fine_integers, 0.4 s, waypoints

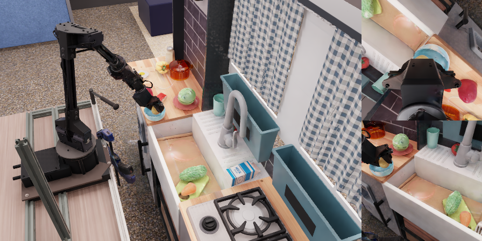R 263 149 45, 47 -13 -88, -48 79 -38, 30. Camera 55 -650 742, 25 69 -68, 94 -34 0
26257,14874,4476,-8104,25700,-3844,2991

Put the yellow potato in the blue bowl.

25962,15162,3855,-8272,25782,-3740,4491
